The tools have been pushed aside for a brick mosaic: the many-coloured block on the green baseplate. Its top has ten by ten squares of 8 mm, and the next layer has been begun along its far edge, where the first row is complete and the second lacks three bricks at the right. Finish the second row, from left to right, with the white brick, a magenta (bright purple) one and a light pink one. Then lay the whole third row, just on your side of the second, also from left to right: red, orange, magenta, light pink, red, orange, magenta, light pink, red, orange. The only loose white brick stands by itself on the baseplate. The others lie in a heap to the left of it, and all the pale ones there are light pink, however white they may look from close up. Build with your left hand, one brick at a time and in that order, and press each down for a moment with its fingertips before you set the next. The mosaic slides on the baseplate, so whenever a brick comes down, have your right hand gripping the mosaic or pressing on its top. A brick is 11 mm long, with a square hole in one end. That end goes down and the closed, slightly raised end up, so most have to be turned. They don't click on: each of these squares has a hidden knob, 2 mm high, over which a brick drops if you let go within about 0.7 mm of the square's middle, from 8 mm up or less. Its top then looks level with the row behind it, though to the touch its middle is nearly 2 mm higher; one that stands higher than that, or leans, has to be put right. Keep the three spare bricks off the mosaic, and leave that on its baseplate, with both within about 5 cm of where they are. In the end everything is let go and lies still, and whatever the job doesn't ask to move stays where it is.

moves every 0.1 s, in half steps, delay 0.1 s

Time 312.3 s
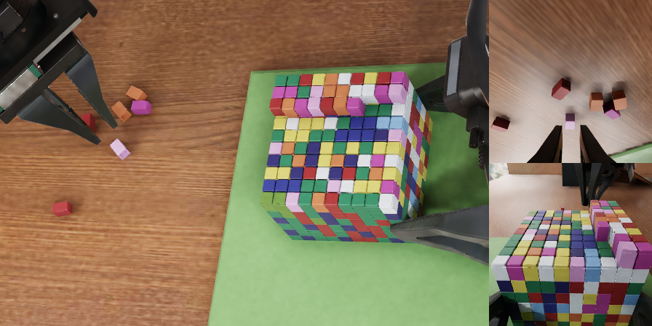C556 R457666335402514517517500598081 L407669352518595476579500561013

L500508492
L500506490
L500504492
L501502496
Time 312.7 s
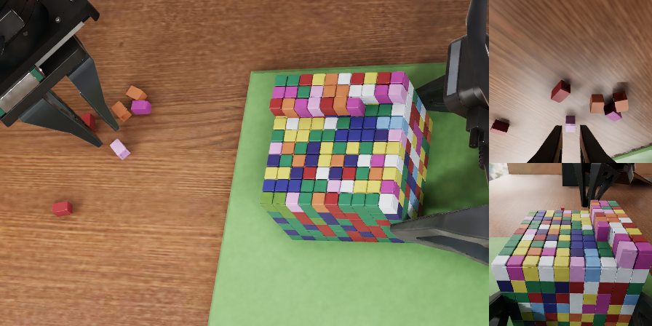C556 R457666335402514517517500598081 L407669351518595476580500560013

hold
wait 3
L498504502
L498506502
L497508503
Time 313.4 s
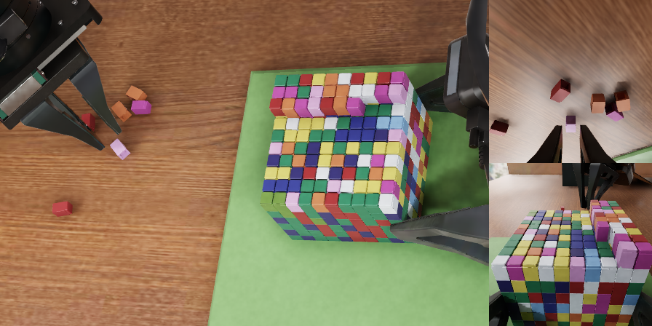C556 R457666335402514517517500598081 L407670351518595476580500560013

L492510502
L494512501
L494512501
L496510499
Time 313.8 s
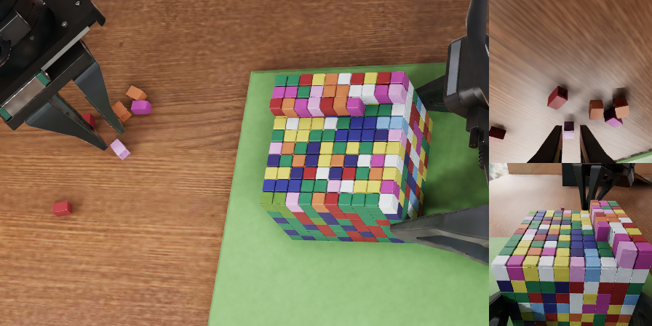C556 R457666335402514517517500598081 L407671351518595476580500559013

L496508499
L496506499
L496506499
L496504499
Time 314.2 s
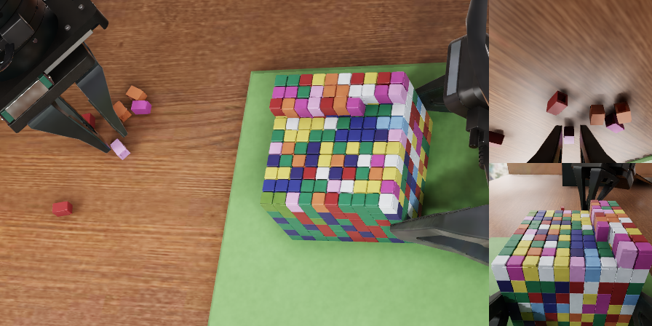C556 R457666335402514517517500598081 L407672351518595476581500559013

L496504499
L496504501
L496502501
hold
hold
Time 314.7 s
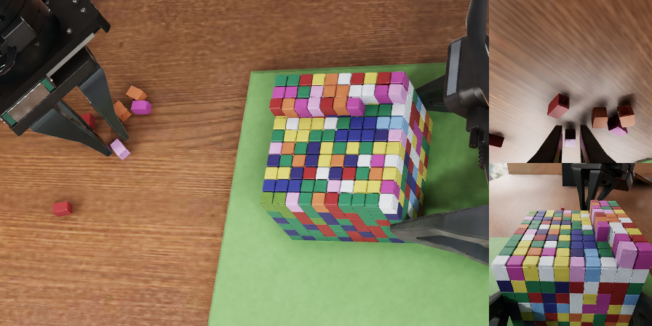C556 R457666335402514517517500598081 L407672351518595475581500559013

hold
L498500500
hold
hold
L496500501
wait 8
L500500500500500500493
L500500500500500500493
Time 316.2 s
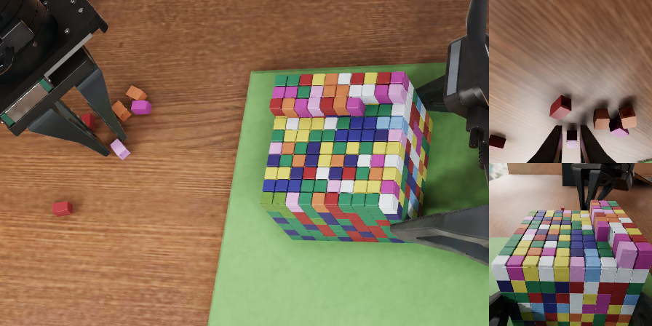C556 R457666335402514517517500598081 L407672351518595475580500559011

hold
hold
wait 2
L501464506508500498508
L501426514516500498500
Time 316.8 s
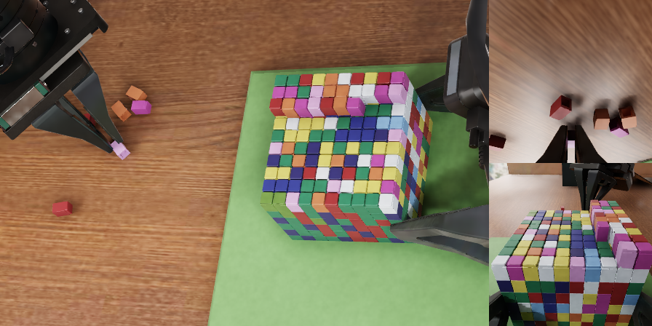C556 R457666335402514517517500598081 L407672351518595475581500559006

L507412513520502500500
L511402512523504501500
L520418506527512510500
L528436496529516518500
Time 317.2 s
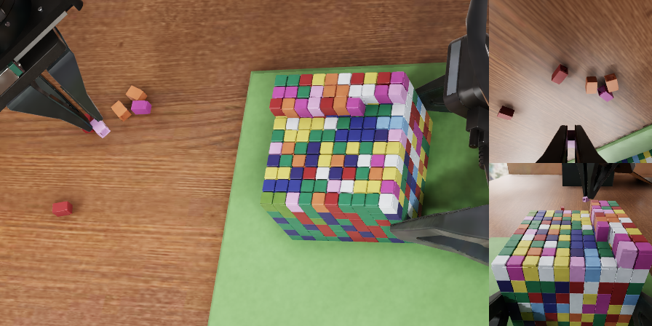C556 R457666335402514517517500598081 L407664352518596481581496559006

L532450487532520526500
L531456483533520528500
L523460485535518529500
L522462487537516529500
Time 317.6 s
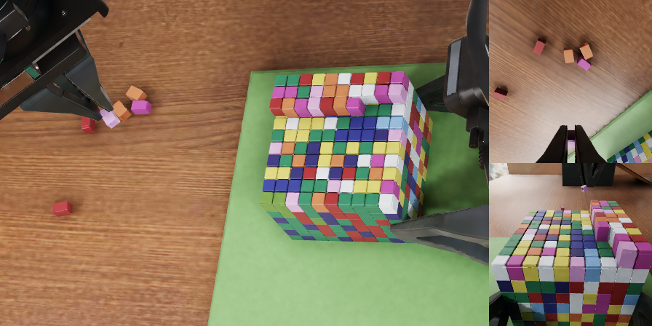C556 R457666335402514517517500598081 L413658349505600495589497546006

L522458489541516526500
L524452488544516523500
L526452490546516523500
L528454490548516520500
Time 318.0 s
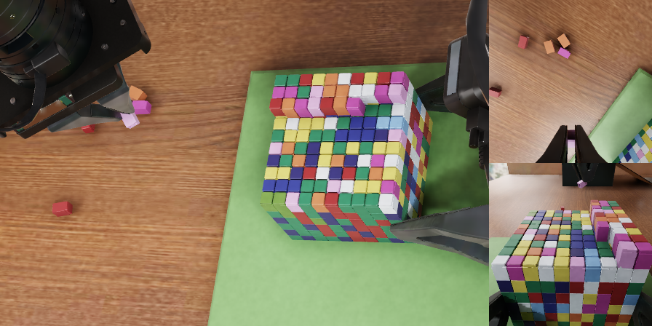C556 R457666335402514517517500598081 L418655346497599513594499535006

L528458490547516518500
L526462488547514518500
L528464488549514516500
L530466487550514513500
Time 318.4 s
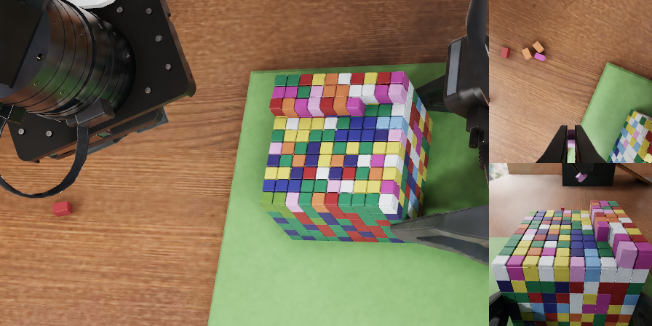C556 R457666335402514517517500598081 L426652344493592539598499521006

L531466485550514511500
L531468485550516511500
L531470485550516511500
L531472483550516511500
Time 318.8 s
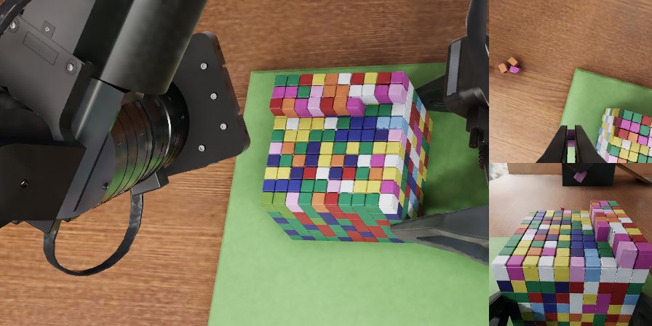C556 R457666335402514517517500598081 L434651341497579562600497509006

L533474482549516509500
L533474482551516509500
L533476482551516507500
L533478480549516509500
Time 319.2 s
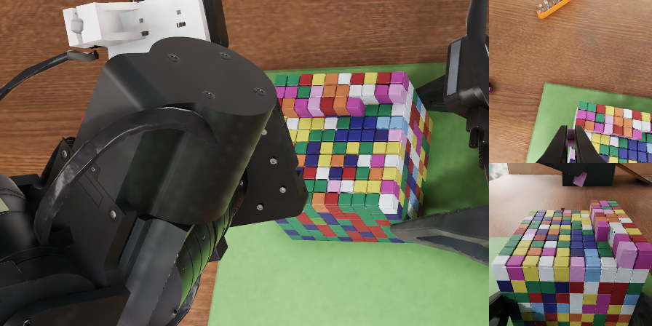C556 R457666335402514517517500598081 L442649339506559580600494496006

L532484478545516510500
L532496478540514514500
L518506482528510516500
L513510487520506516500
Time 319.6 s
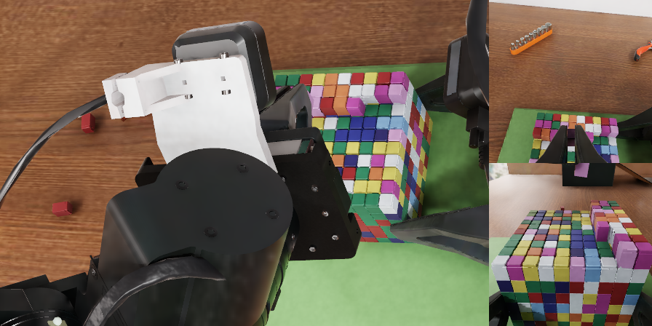C556 R457666335402514517517500598081 L450648336516539591599494485006

L514506491515504513500
L518506490512504510500
L516506490510504506500
L514504491507502505500
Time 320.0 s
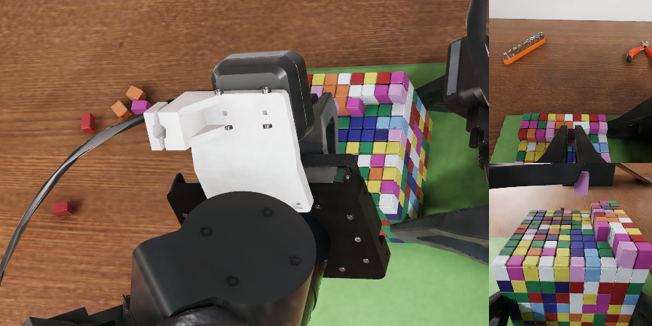C556 R457666335402514517517500598081 L453649336517533593598498483006

L512506491505502505500
L515504493
L517502494
L518498496
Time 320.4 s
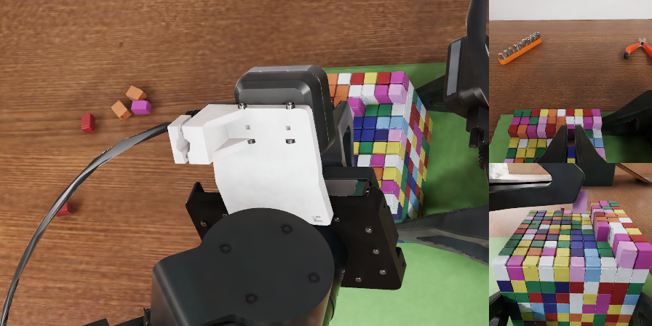C556 R457666335402514517517500598081 L454652335517533593598500482006

L516490498
L516482498505500497500
L516480498505500495500
L516480498505500495500
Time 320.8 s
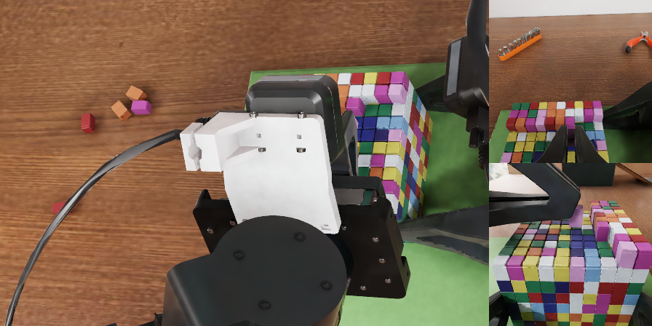C556 R457666335402514517517500598081 L454653335517533593598502482006

L516480498505500495500
L515482501503498495500
L509486502
L504492501
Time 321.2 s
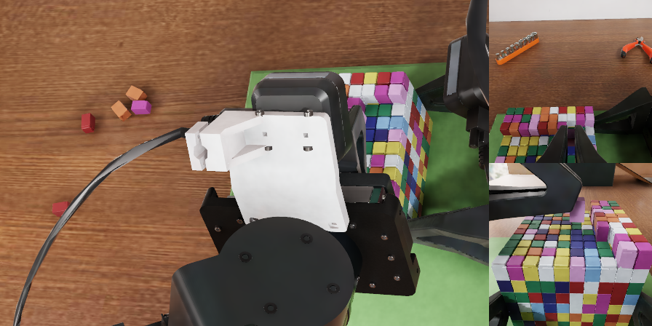C556 R457666335402514517517500598081 L456651335517532593598501482006

hold
hold
hold
hold
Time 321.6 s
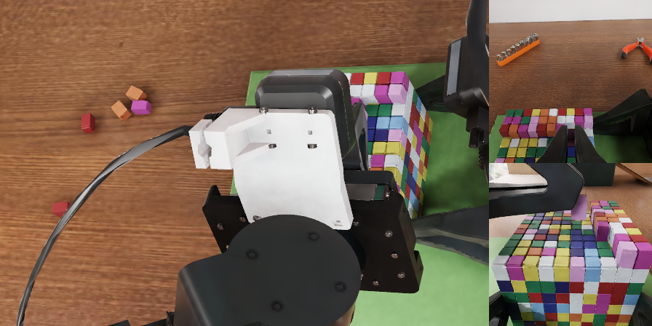C556 R457666335402514517517500598081 L456651335516532593598502482006

hold
L501502504
L499506506
L498510509
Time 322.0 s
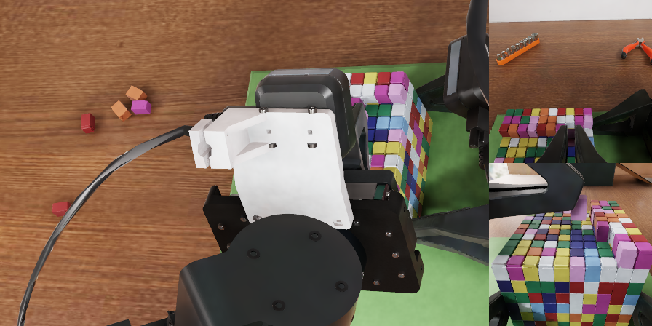C556 R457666335402514517517500598081 L456651335517531593598501482006

L498516511
L498524509
L498526511497500505500
L496522511497500505500
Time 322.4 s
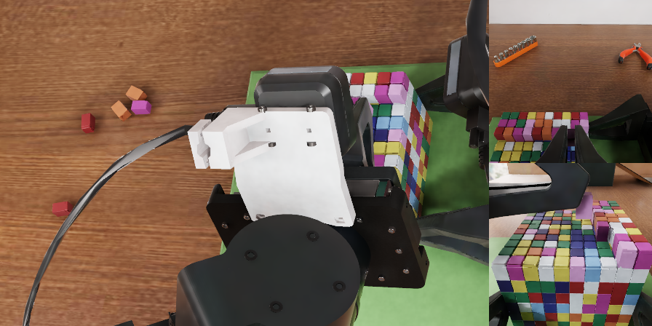C556 R457666335402514517517500598081 L457651335517530594598499482006

L496518511
L496516509
L498516509
L498516509
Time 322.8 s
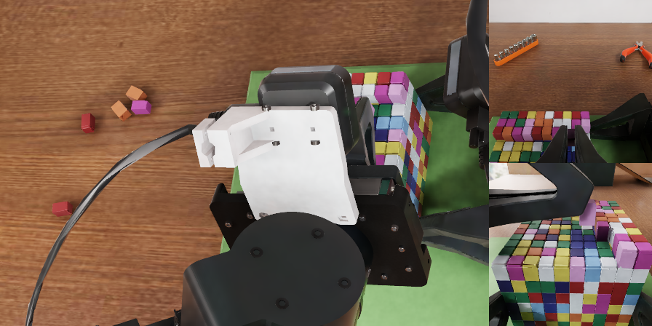C556 R457666335402514517517500598081 L457652336517530594599499483006

L498516509
L497514505
L500508502
hold
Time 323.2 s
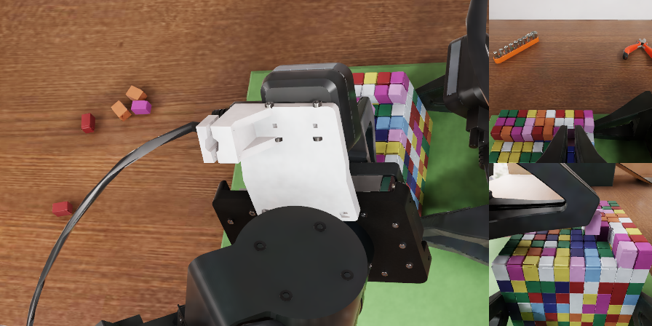C556 R457666335402514517517500598081 L456654337516531594599499483006

hold
hold
hold
hold
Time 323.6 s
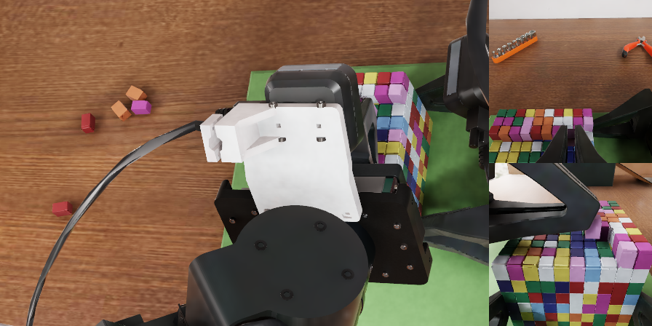C556 R457666335402514517517500598081 L456654337517532593598500482006

L498500502
L497502507
L498502509
L499504506
L501502506
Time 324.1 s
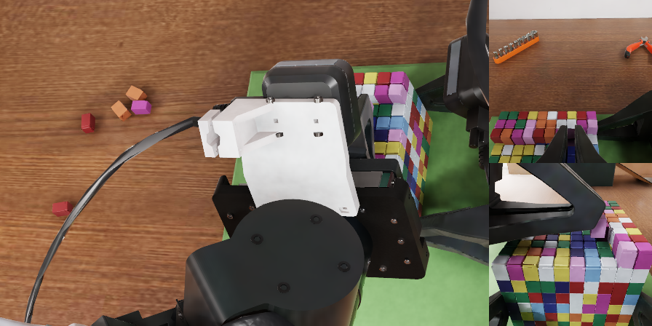C556 R457666335402514517517500598081 L456654338516532593599500483006

L503502505
L501500506
L501500504
L501500504
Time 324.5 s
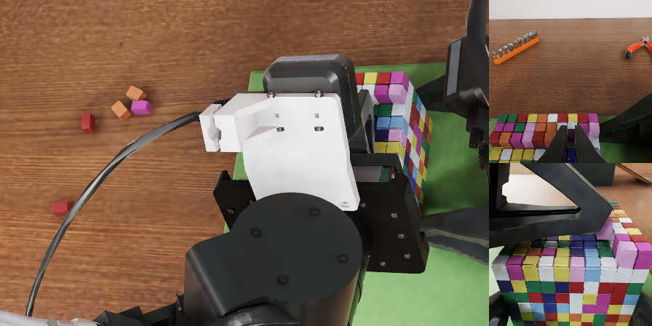C556 R457666335402514517517500598081 L456654339516532593598500483006

hold
hold
hold
hold
hold
L502500498
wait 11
L500502498
hold
hold
hold
hold
hold
L500502498
L502500498500502500500
hold
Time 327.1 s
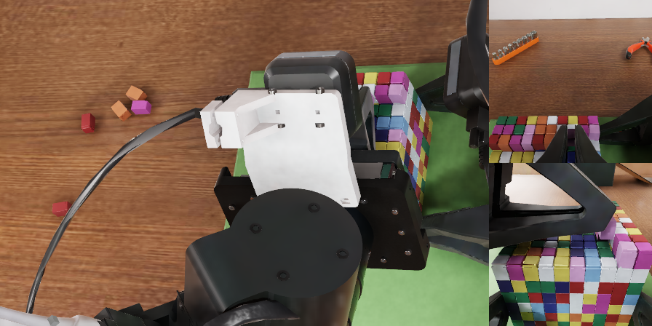C556 R457666335402514517517500598081 L456654339516532593599500483006

hold
hold
hold
hold
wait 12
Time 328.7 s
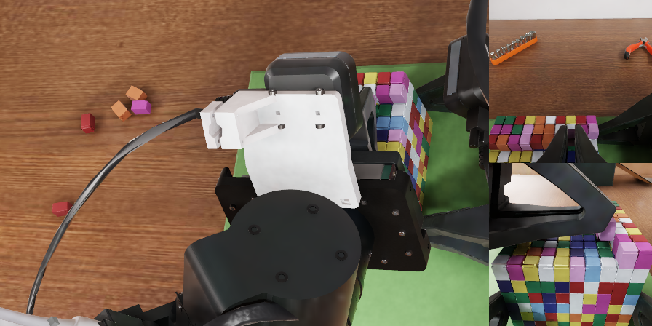C556 R457666335402514517517500598081 L456655339517532593598500482006

hold
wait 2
L496500501
L496500501
hold
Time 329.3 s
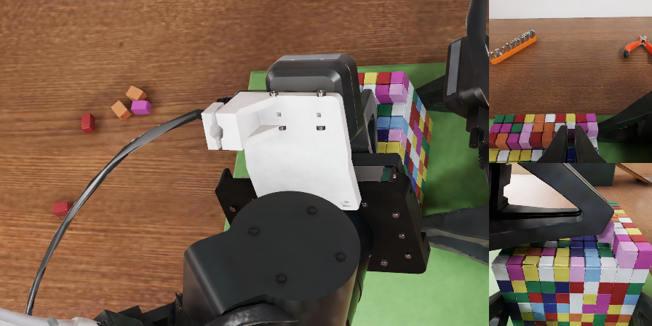C556 R457666335402514517517500598081 L456655339517532593598500481006

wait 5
L496500501
hold
hold
hold
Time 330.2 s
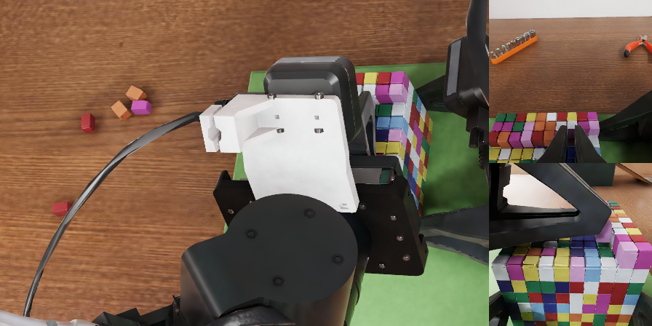C556 R457666335402514517517500598081 L456655339518532593598500481006

hold
L500500502
L501500504
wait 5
L501500504
hold
hold
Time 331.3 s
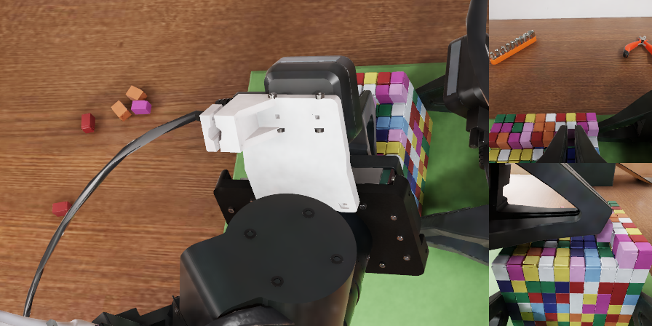C556 R457666335402514517517500598081 L456655339518532593598500481006

hold
hold
hold
hold
L500500502
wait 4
L500500500500500500526
L500500500500500500526
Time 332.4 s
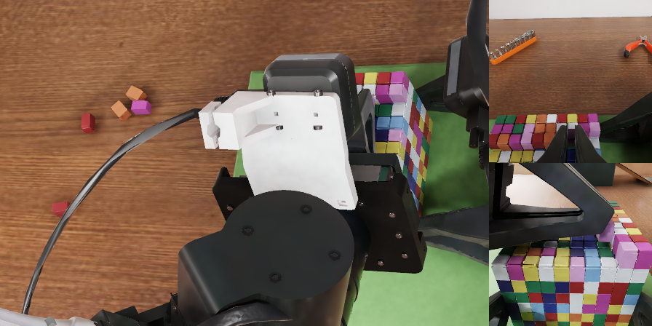C556 R457666335402514517517500598081 L456655339518532593598500481012

L500498500500500500514
hold
hold
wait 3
L500496500500500500469
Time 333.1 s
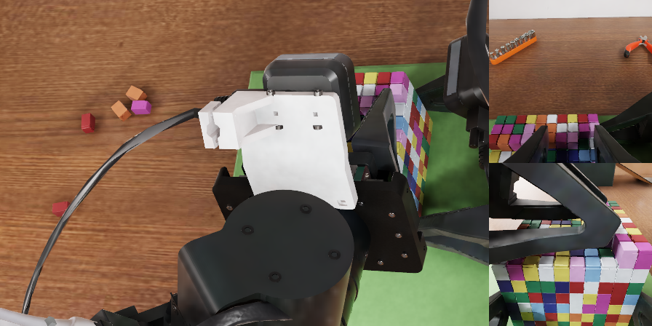C556 R457666335402514517517500598081 L456655339518532593598500481032

L500494500500500500469
L502494502500500500490
L505490505
L506492507
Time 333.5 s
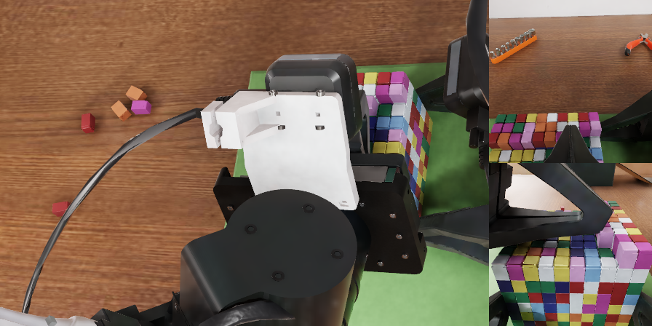C556 R457666335402514517517500598081 L456655339517533593598501481000

L506492507
L505498505
L502504502
L500510500498502502500
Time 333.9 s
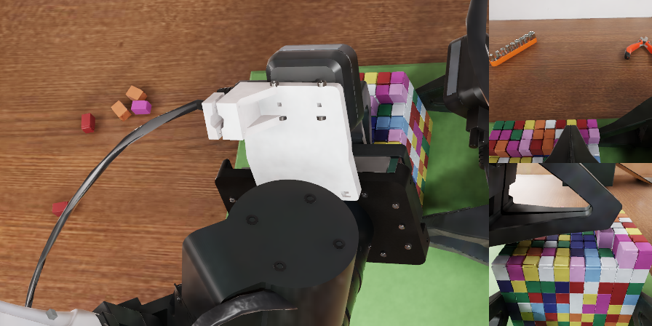C556 R457666335402514517517500598081 L456654340517532593598501481000

L500516498497502505500
L499516496
L499512496
L499512496
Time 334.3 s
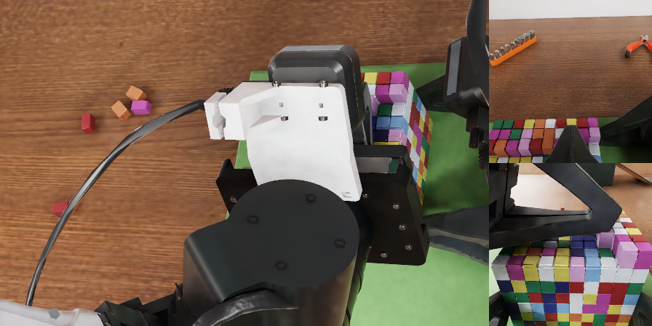C556 R457666335402514517517500598081 L456655340517532593598501481000

L499512496
L499512496
L499512496
L499512496
L500510498
L500510498
L499510496
L503466497503502493500
L510422498507502484500
L506408499507502484500
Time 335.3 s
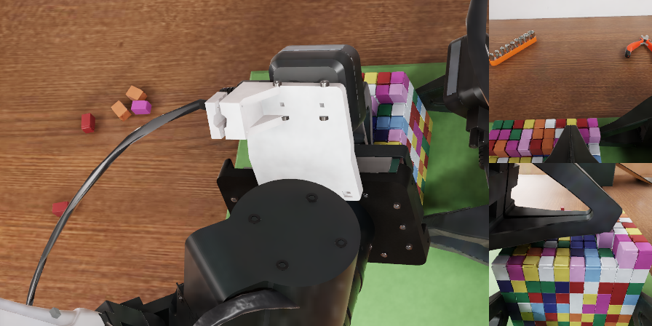C556 R457666335402514517517500598081 L456654340517533593598503481000

L502400502508500482500
L494430501499506488500
L488458501490510494500
L476476503481518498500
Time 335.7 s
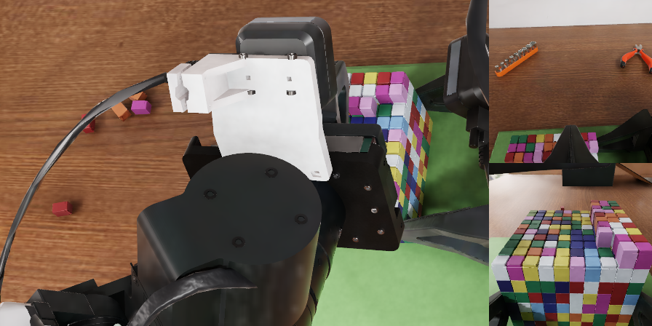C556 R457666335402514517517500598081 L455647339519535592598502479000

L469484501476526501500
L465488498472532502500
L465496491468538505500
L468496487469540507500
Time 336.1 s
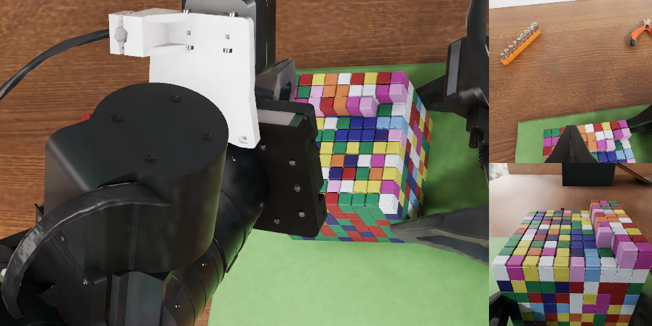C556 R457666335402514517517500598081 L445648341524554581595504469000

L475488487470542505500
L482474492474544504500
L488458501478544501500
L488454503482546502500
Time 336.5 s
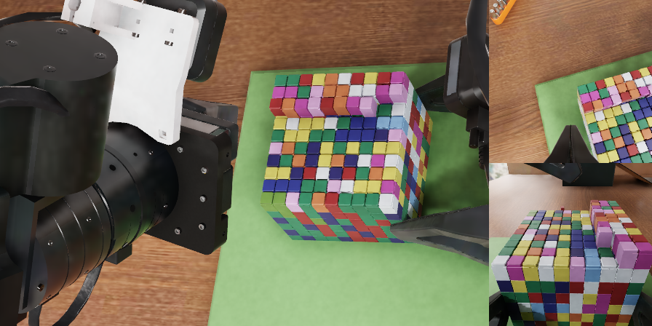C556 R457666335402514517517500598081 L435652338529574560589503454000

L486456503484546503500
L484458503487546507500
L483462506488546509500
L479472509489544513500
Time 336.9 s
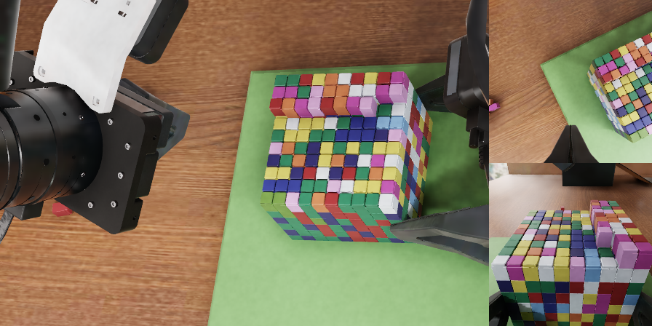C556 R457666335402514517517500598081 L428650337532585541579500438000

L475480510489544515500
L474482512489544517500
L470482513492542518500
L471486515494542520500
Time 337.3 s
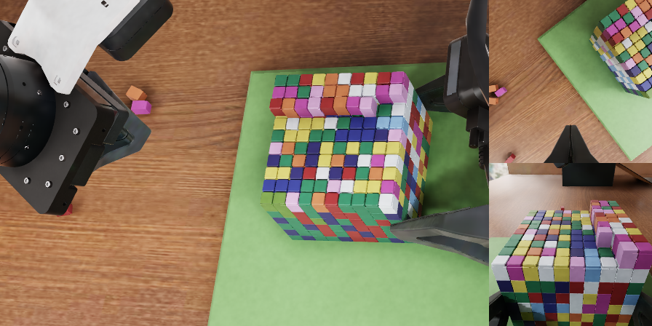C556 R457666335402514517517500598081 L422651337528593523568498426000

L467490516495542522500
L465496516495540526500
L461500517496540528500
L457504518497538531500
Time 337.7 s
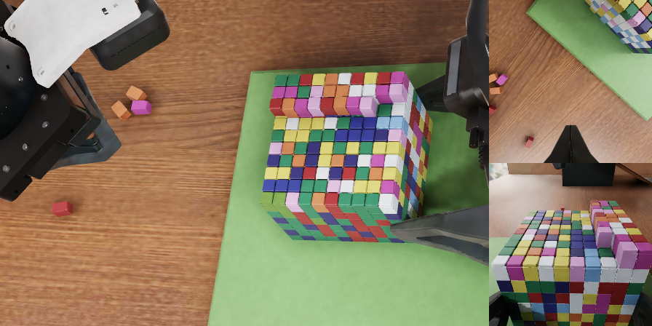C556 R457666335402514517517500598081 L416652336518598506550496413000

L455508520499538533500
L457514518500538535500
L456518516500538537500
L456520516500538539500
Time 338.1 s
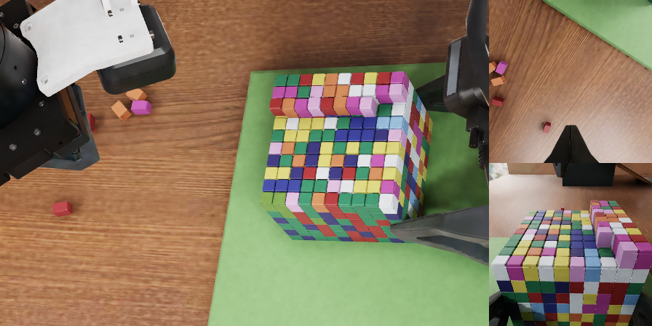C556 R457666335402514517517500598081 L409656337502600498533497406000

L458520514500538539500
L460520513502536538500
L464518514504534536500
L470512513503528530500
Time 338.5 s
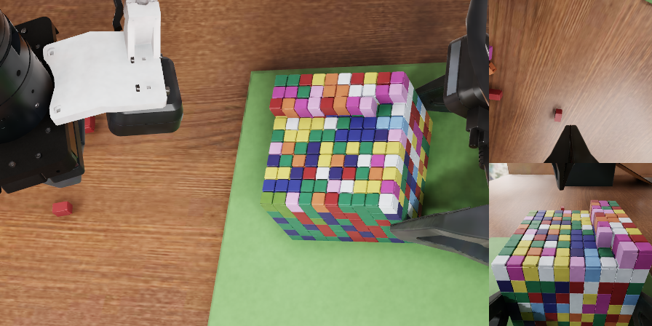C556 R457666335402514517517500598081 L403661338485599495517498402000

L475512510504522526500
L481512508505518521500
L485510505504516520500
L485510499502512516500
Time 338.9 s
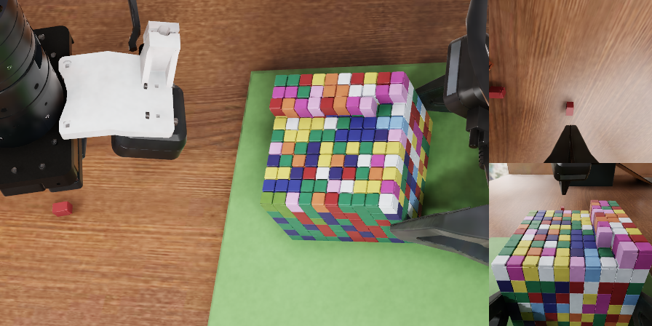C556 R457666335402514517517500598081 L401664339476597498509500400000

L488514494501510512500
L491516496502508510500
L494518493502506508500
L496512493501504506500
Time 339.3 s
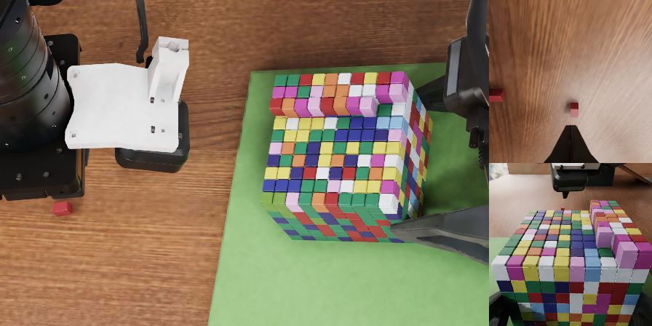C556 R457666335402514517517500598081 L399666340471596499505501400000

L496506493
L499502494
L499502494
L499502494
L497500495
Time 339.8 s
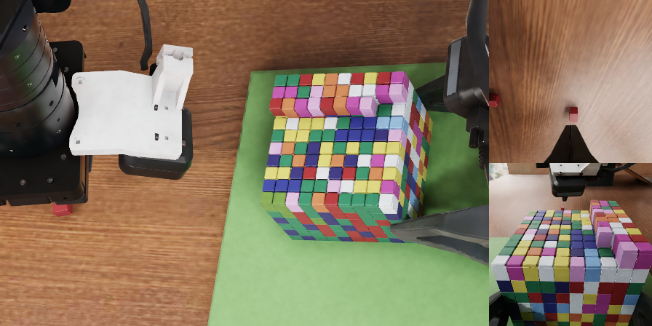C556 R457666335402514517517500598081 L399667339471596499505500400000

L497498497
hold
L500496502
L502496502
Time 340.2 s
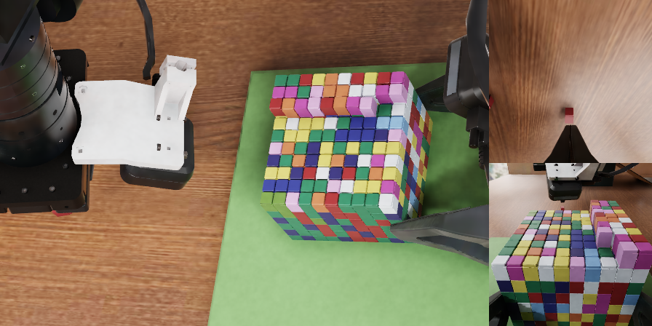C556 R457666335402514517517500598081 L399668339469595499504500400000

L502496502
L500496502
L500496502
L500496502
L500496502
L500496502
L500496502
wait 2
